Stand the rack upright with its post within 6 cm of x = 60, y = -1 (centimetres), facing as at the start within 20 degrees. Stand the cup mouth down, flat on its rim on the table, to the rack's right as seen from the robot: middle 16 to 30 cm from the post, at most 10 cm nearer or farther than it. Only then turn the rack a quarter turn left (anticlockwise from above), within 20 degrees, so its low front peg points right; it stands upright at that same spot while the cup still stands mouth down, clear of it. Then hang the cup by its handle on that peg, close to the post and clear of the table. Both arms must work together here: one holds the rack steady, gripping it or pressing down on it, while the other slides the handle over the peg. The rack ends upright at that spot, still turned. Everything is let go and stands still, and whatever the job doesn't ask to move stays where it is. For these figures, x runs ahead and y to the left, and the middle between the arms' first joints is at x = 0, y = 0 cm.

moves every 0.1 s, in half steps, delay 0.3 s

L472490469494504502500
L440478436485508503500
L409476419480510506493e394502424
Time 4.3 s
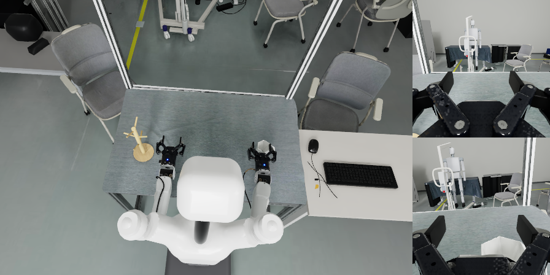C560 R581800415508499600599507492089e561791298 L460795421509491599400500510089e446797302

L398470417480512506493e374490428
L390468429479514512491
L383466441478514510495
L376460463478514510493
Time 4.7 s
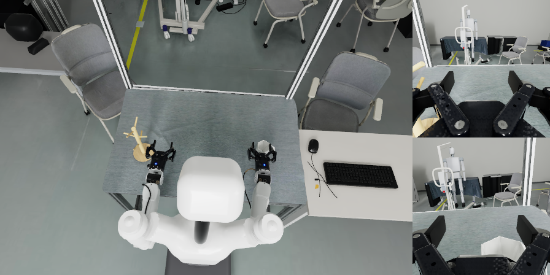C560 R581800415508499600599507492089e561791298 L447790409516503599401502516085e433797292

L372460478476514511495
L390462494482512510494
L410470505487508509500
L451484506492504506500
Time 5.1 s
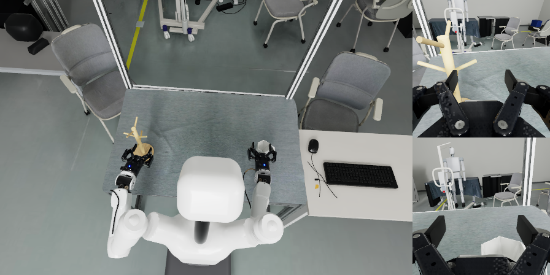C560 R581800415508499600599507492089e561791298 L424783399527521594404501528076e409791285

L483492504
hold
hold
hold
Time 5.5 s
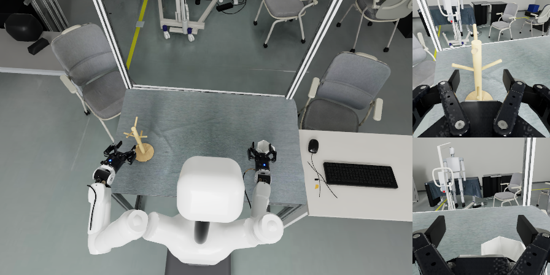C560 R581800415508499600599507492089e561791298 L409779399531530590405500532072e395782289

L506512534
L511522567
L521520585
L528520588
L525514565503502498490
L519506543503502498490
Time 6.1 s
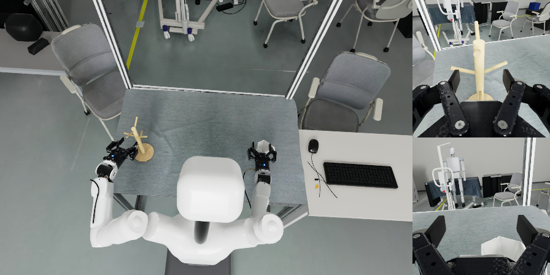C560 R581800415508499600599507492089e561791298 L410782408530531590405499532072e396783296

L509504520500500500460
L506500508500500500460
L501500502500500500460
L501500502500500500468
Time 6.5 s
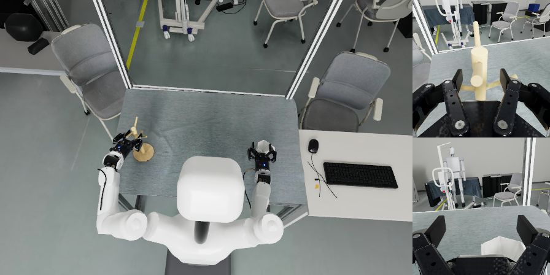C560 R581800415508499600599507492089e561791298 L414785419531530590406500533057e399784307

L501500502500500500478
L500500500500500500478
L500500500500500500478
hold
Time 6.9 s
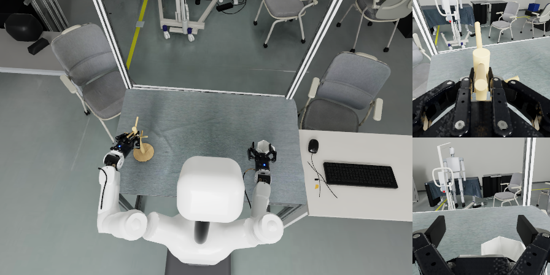C560 R581800415508499600599507492089e561791298 L414785420531530590406499533022e399784308

L518482502
L535464505
L577462514
L604474519
L629484519
L635488522
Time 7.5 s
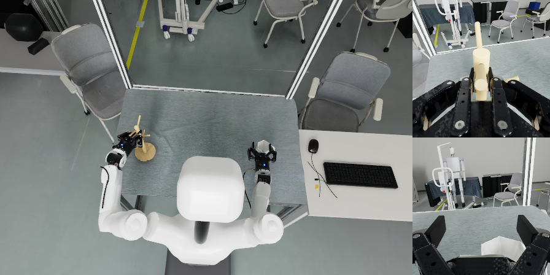C560 R581800415508499600599507492089e561791298 L419782421530532590405499532022e402785310

L643490522
L642488520
L640490522
L640492522
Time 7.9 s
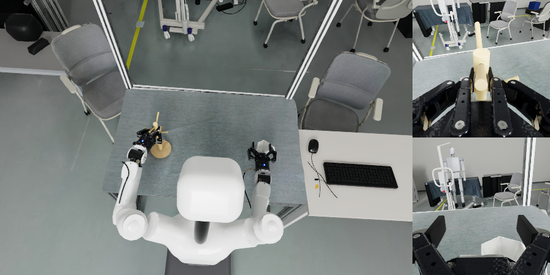C560 R581800415508499600599507492089e561791298 L444781425530531590405498532022e415789317

L642492520
L642490520
L642488520e573472547
L642488520e568464551
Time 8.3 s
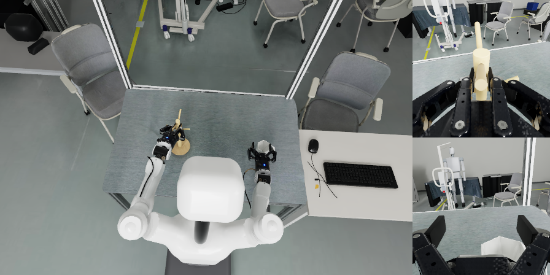C560 R581800415508499600599507492089e561791298 L472781429530531590405499532022e433789326

L630492521
L623496518
L591504513
L563506508e522470529
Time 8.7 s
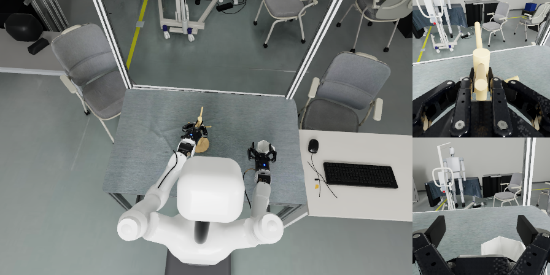C560 R581800415508499600599507492089e561791298 L500781434530531590405499532022e449784334

L526504507e502482521
L505494504
L497496502
L498496501
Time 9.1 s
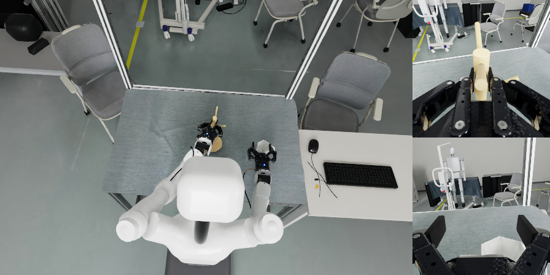C560 R581800415508499600599507492089e561791298 L517783436531531590406500533022e459779339

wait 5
L500506500
L502514499
L502520499499500498490
L503518498e480494513
L503510498499502498523e476490518
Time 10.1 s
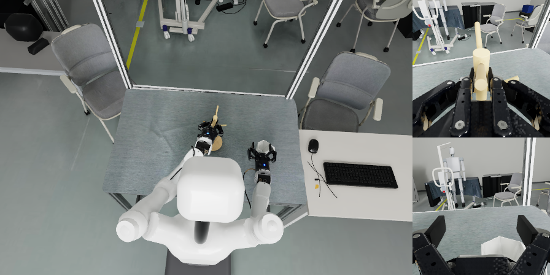C560 R581800415508499600599507492089e561791298 L517782436531530590406499533022e459778340

L495500503502500503523
L500502500500520500519
L506504498500542500500
L492504503501552502500e418478536
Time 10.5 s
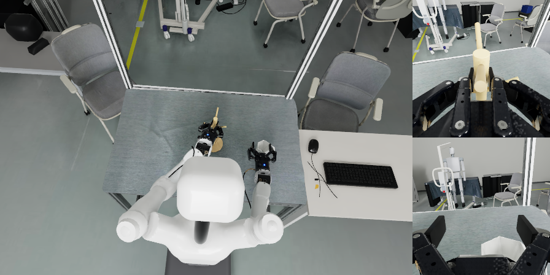C560 R581800415508499600599507492089e561791298 L517785436532530590406500533032e455777342

L494502502501558502500e424464544
L488502508503558505500
L493504504501558504500
L494500506501546504500
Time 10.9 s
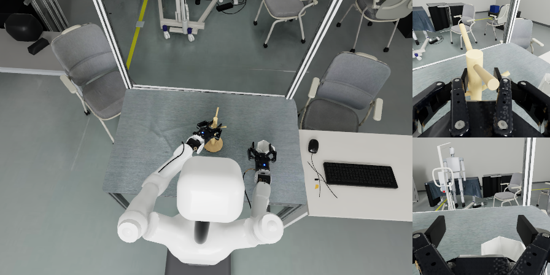C560 R581800415508499600599507492089e561791298 L520785435560529574422502563044e445775346

L494496509501536502500
L498498504500520500500
L498498504
L503504498
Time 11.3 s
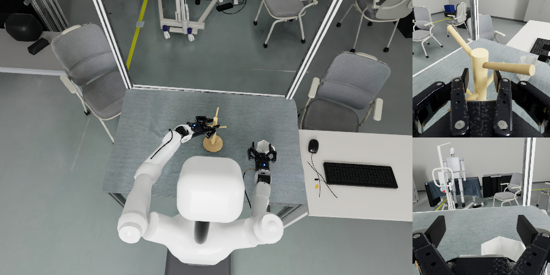C560 R581800415508499600599507492089e561791298 L520786435584529545453499588044e439765354

L502506496
L502504496
L501504497
hold
hold
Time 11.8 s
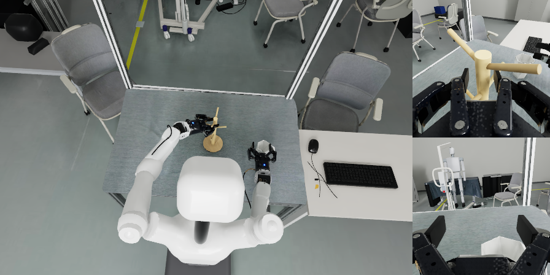C560 R581800415508499600599507492089e561791298 L519785435586529541457499590044e441761357

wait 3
R499498503e503500501
R496490508505502504500e509498503
R492480513509506506500e517496508
R488480515511506505500e526496509
R487484516510508508500e533494514
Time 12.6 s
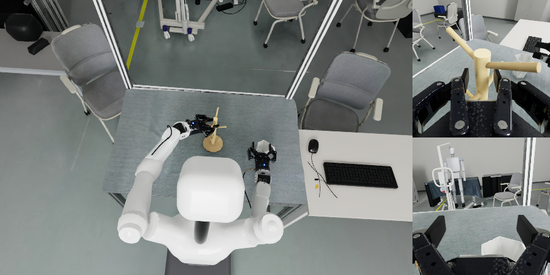C560 R581800415508498600599508492089e562791298 L519785435586530541457499590044e441761357

R489494512507512507500e539490515
R490506507502512503500e542490515
R496522498496514501500e542488515
R502534489493516497500e543486514
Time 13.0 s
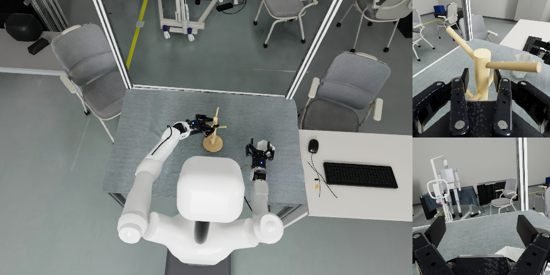C560 R579797418516492598598516485089e567790300 L519785435586530541457499590044e441761357

R508544480490518492500e542486513
R517548472485518488500e538484510
R520544469486514486500e536486507
R523538470487512485500e531488506
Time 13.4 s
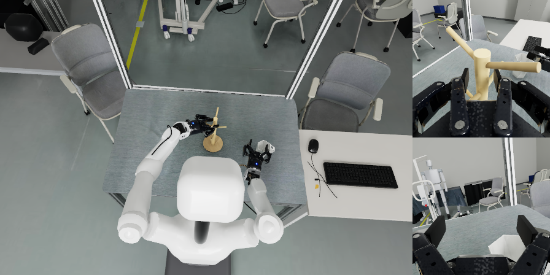C560 R579803416529495596595516472089e575788303 L519785435586530541457499590044e441761357

R520528477488510486500e522490504
R513516487492506491500e514494503
R507504496e506496501
hold
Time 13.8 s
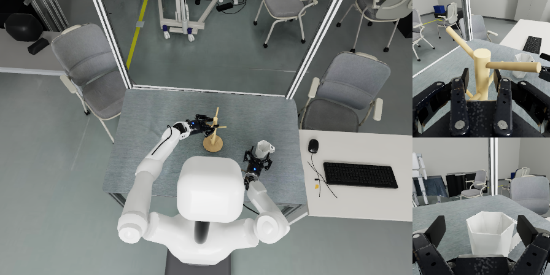C560 R583812409540502592592504460089e581785304 L519785435586530541457499590044e441761357

hold
hold
hold
R503528508
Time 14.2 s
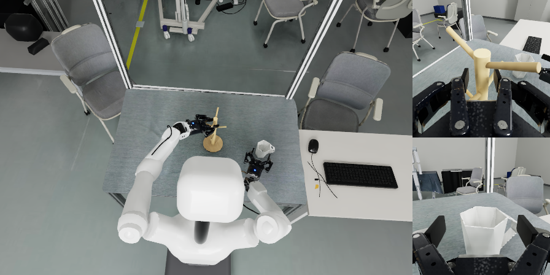C560 R584813408541503591591501459089e582785305 L519785435586530541457499590044e441761357

R506558516
R506568527
R510562537
R513538544
R515520548
R512504540
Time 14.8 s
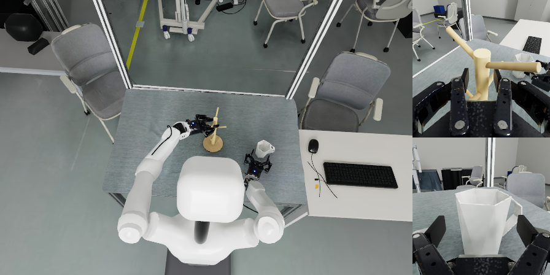C560 R587826413541503591591500459089e575785313 L519785435586530541457499590044e441761357

R507498529
R503498515501500502460
R498498508501500502460
R497500502501500502460
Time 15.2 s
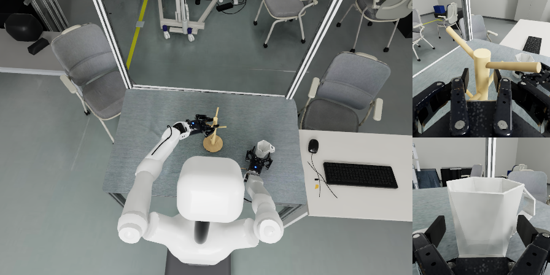C560 R590829419541503591591500459089e569782323 L519785435586530541457499590044e441761357

R497500499501500502460
R497500499501500502460
R499502498500500500460
hold
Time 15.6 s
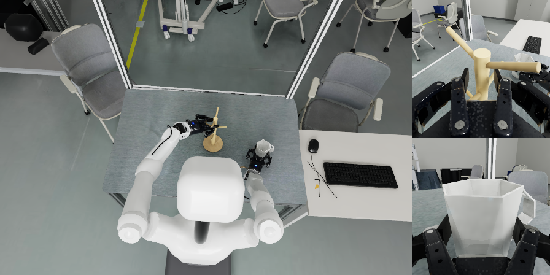C560 R590829421541503591591501459073e567781325 L519785435586530541457499590044e441761357

hold
hold
R491478501504496517490
R484458501510494532490
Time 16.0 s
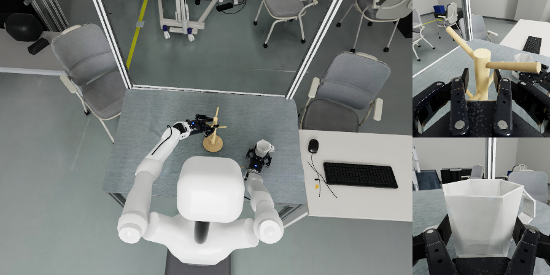C560 R590829421541503591591501459073e568781324 L519785435586530541457499590044e441761357

R490454492518494555490
R486460493524494578490
R484468494528496588490
R485476496529498594490
R485484496527500598490
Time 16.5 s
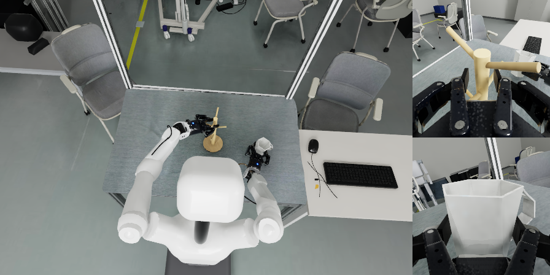C560 R585821422535507593586536465073e574784316 L519785435586530541457499590044e441761357

R485488496527502598490
R486494497527504598490
R486498497524504597490
R486500497524504597490
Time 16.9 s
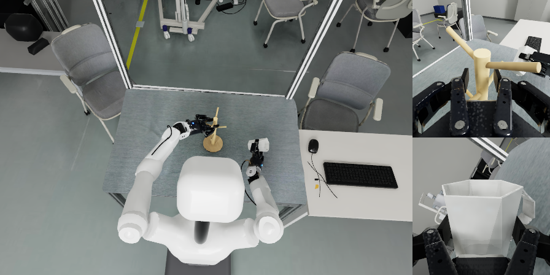C560 R582816421528510596539590480073e572787309 L519785435586530541457499590044e441761357

R487502499524504597490
R487510499523504598490
R489512498523506598490
R489518498523504598490e481500508
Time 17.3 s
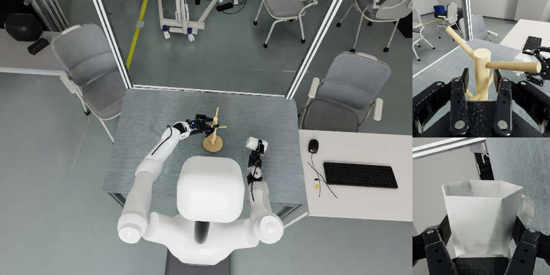C560 R579816421521510597457590500073e564789307 L519785435586530541457499590044e441761357

R488522501523504598490e490498514
R492528503520502580490
R492530503520500569490
R495530503515500543490
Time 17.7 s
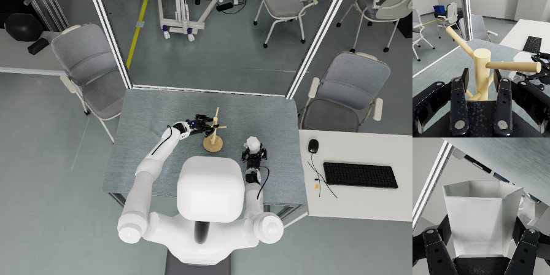C560 R576819420518509598411543513073e558789308 L519785435586530541457499590044e441761357

R499524503509500520490
R499510506504500507490
R502500503
R502494503
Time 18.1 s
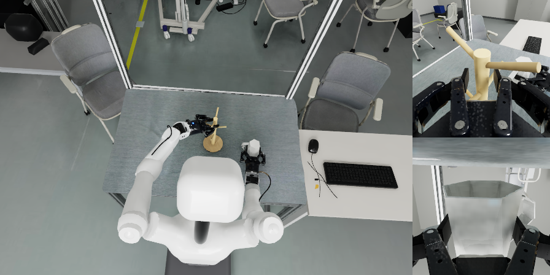C560 R575827420515504599401499515073e557788313 L519785435586530541457499590044e441761357

R501496502
R501496502
R501496502
hold
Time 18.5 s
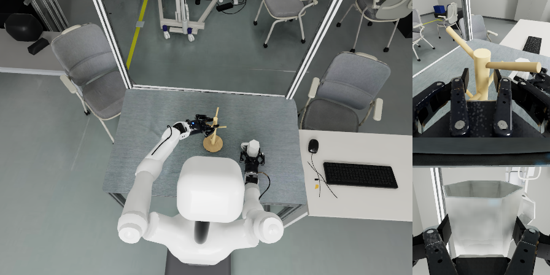C560 R575827421515503599401499516073e557787315 L519785435586530541457499590044e441761357

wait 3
R502506499
R503514498
R505518497
R503516498
R502512499
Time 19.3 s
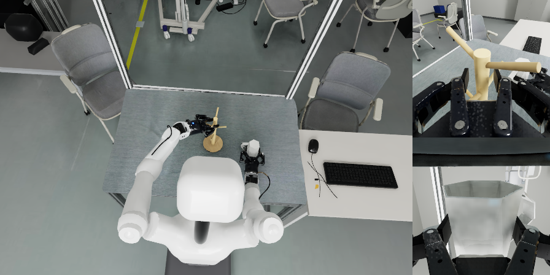C560 R575828421515503599401499515073e557787316 L519785435586530541457499590044e441761357

R503508501
R503504501503500501517
R503502501502500499517
R499498477487500502514
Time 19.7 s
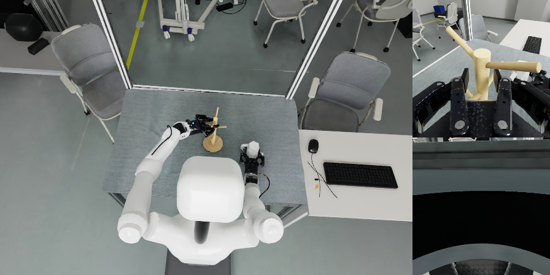C560 R575831420515503599401499515073e558786318 L519785435586530541457499590044e441761357

R495496453472500505500
R484488426458500506500e502538359
R484474422452500508500e517522378
R485466435457496505500
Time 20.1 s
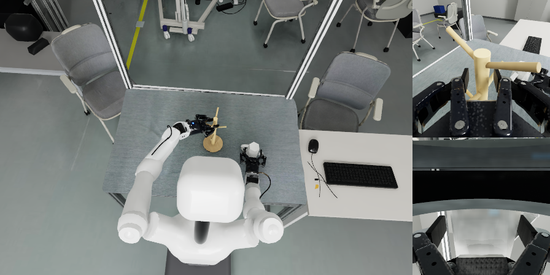C560 R576829419516508598401500516088e558787314 L519785435586530541457499590044e441761357

R491468448465498505500
R497482473482500502500
R499496491e513500491
R498506497e514500496
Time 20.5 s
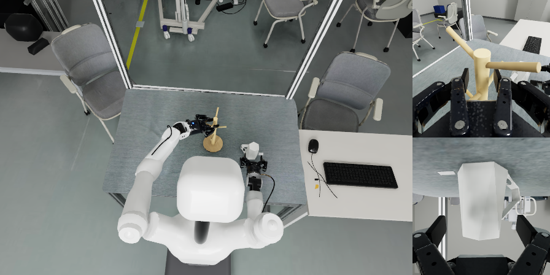C560 R573823405514543589401500515088e559792293 L519785435586530541457499590044e441761357

R501504497
R501504497
R499504498
hold
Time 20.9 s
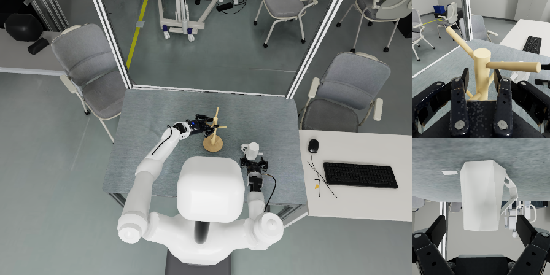C560 R573822404514544589401500516088e560792291 L519785435586530541457499590044e441761357

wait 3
L500500500500500500460
L502502499500502500460
L500498500500486500469
L499496503500470500478
L496498498499458498478e481540472
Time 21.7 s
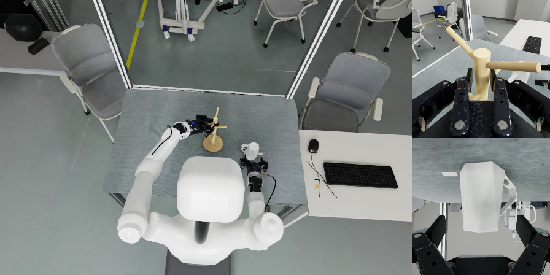C560 R573822404514545588401500516088e560792291 L519785435586530541457499590027e440762356

L496498501499450498478e495538472
L499500496502450499490
L504500495501450497490
L507498496501452497490
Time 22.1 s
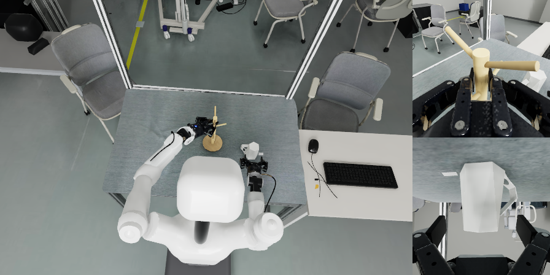C560 R573822404514545588401500516088e560792291 L518785437572530562435499576023e439768352

L505498497501454497490
L508500494501468497490
L509502496500480500490
L504500499500490500523e508488509
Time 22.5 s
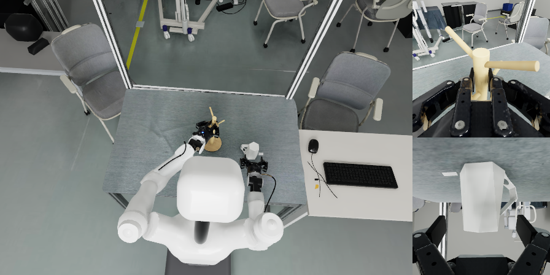C560 R573822404514545588401500516088e560792291 L516785437543530585411499545023e446774347

L504500499500498500523e495486513
L498498504502518503518
L499498503503534501500
L491498504503540501500
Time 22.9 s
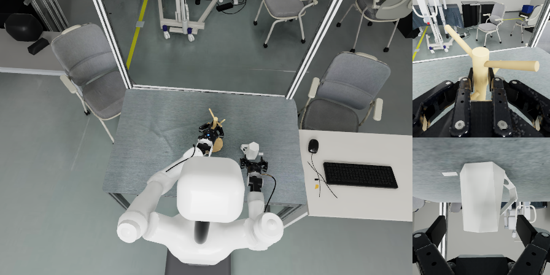C560 R573822404514545588401500516088e560792291 L518786436532530590406501533033e451774346

L495496503501544502500
L492494506501544502500
L492494506503544501500
L490496507503544501500
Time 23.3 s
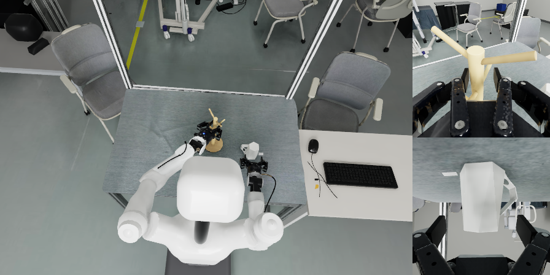C560 R573822404514545588401500516088e560792291 L520786435554530578418500557044e443772349

L494496506501546502500
L493494507501536502500
L494492509503528501500
L501496504503516501460
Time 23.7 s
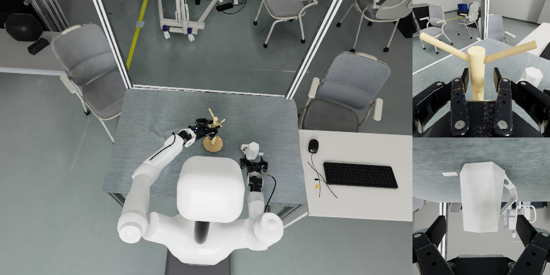C560 R573822404514545588401500516088e560792291 L520786434579530554443500582044e437765354

L501494504501502502460
L501494502500484500470e479506497
L498494504500470500478e471522486
L496498498500460500478
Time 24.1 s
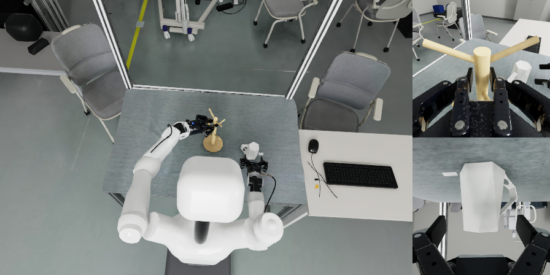C560 R573822404514545588401500516088e560792291 L519786435586530541458499591027e439759358

L496496501501450497478
L499500496501450497490
L504498495501450497490
L505498497501452497490
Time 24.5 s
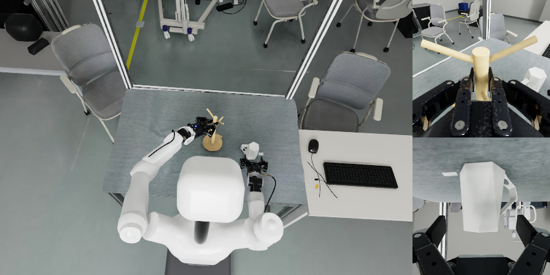C560 R573822404514545588401500516088e560792291 L518785437569531566431499573023e437765354

L508498497501454497490
L509500496501468497490
L511500495501480497490
L500500500500490500522
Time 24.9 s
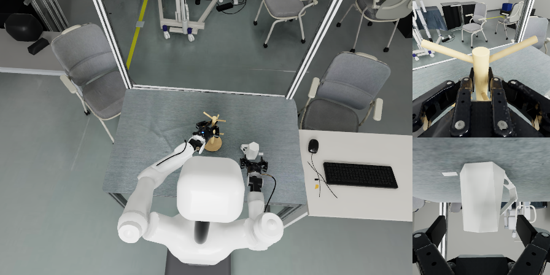C560 R573822404514545588401500516088e560792291 L516785437543530585411499545023e443770350

L504498499500498500522e500490507
L501498502503500501519e494490509
L498496504504500502505
L495500503
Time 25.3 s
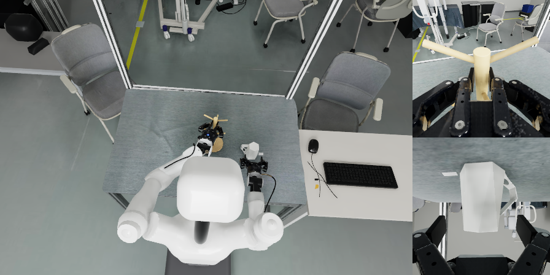C560 R573822404514545588401500516088e560792291 L518786436532530590406501533032e450771349

L497498502
hold
hold
hold
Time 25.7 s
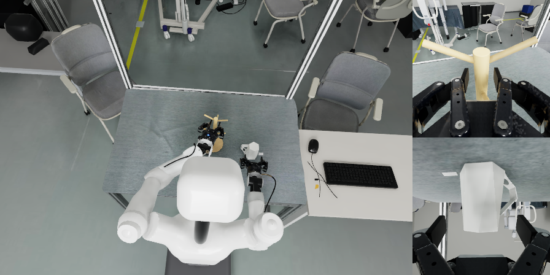C560 R573822404514545588401500516088e561792291 L518786436531530590406500533044e450770350

hold
R504498507486484497500 L501498502
R506496513472470495500 L504498502
R516480523467464491500 L506500501
R511480527466460492500 L504500499
R516478530464458490500
R517480529462458490500
